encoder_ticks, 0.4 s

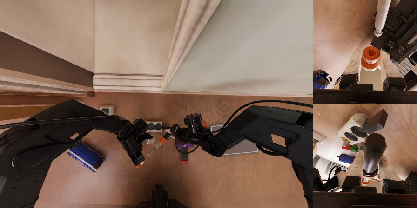R joints 30 121 -49 -43 13 63, 179 -59 97, -15 61 -78, -77 -57 -30, 25. L joints -33 124 -77 30 -10 20, 64 91 150, -84 -21 -50, -33 -53 78, 28. Camera 357 7 605, -3 0 -100, -1 -100 0
2387,3426,1485,1562,2198,2763,25,1671,3464,1177,2392,1936,2276,28

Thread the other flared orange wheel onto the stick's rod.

2387,3426,1485,1562,2198,2763,0,1660,3487,1113,2433,1936,2264,0
